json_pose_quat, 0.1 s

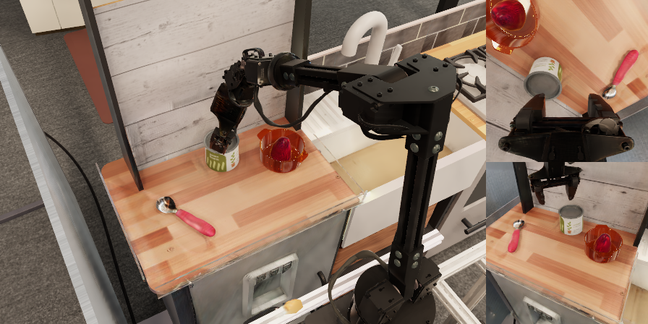R 353 78 120, 23 22 -95, -72 69 -1, 50. Camera -154 277 682, 59 -27 -76, -41 -91 0
{"arm": {"position": [0.353, 0.078, 0.120], "rotation": [0.148, -0.389, 0.908, 0.055], "gripper": 0.050}}

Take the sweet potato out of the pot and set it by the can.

{"arm": {"position": [0.354, 0.067, 0.116], "rotation": [0.140, -0.421, 0.895, 0.046], "gripper": 0.042}}
